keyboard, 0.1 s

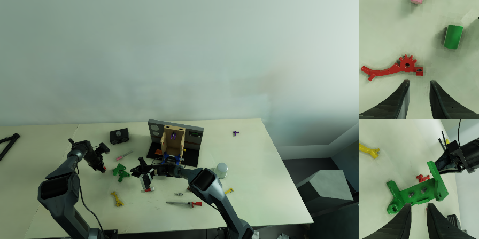R -244 843 351, -95 31 6, -24 -81 53, 18. L -447 865 390, 0 100 1, 75 0 -66, 25. Camera 936, 1 75 66, 100 -1 0

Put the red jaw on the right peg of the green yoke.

R> a2 r1 w1 i3 q1 j1
